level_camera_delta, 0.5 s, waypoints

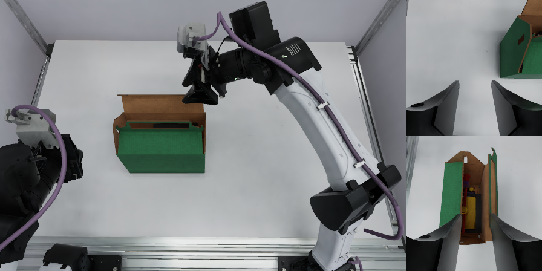R -33 535 354, -89 45 1, -2 -5 100, 40. L -305 626 237, -3 53 85, 100 0 3, 40. Camera 860, 0 91 42, 100 0 0

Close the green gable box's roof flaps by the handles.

R505516506495502486548 L500500500500500500501
